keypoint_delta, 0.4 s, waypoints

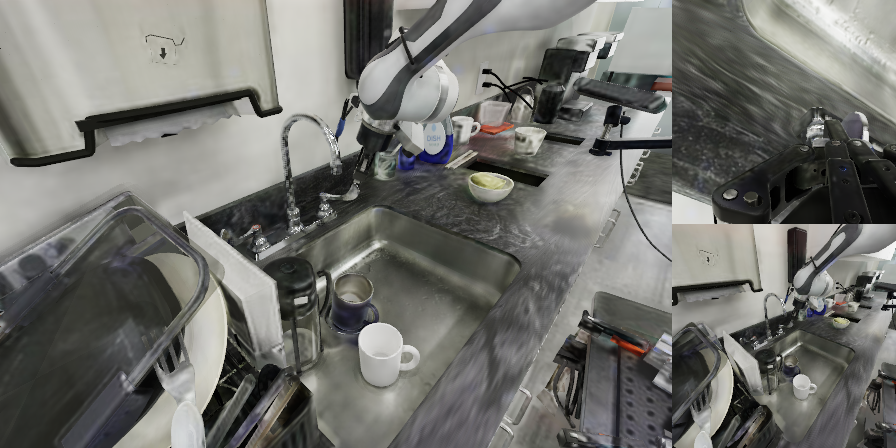R 34 351 725, -32 94 13, -20 7 -98, 0. Camera 446, -2 54 84, 100 4 0

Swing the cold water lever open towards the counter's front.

R497500486499501497501500505
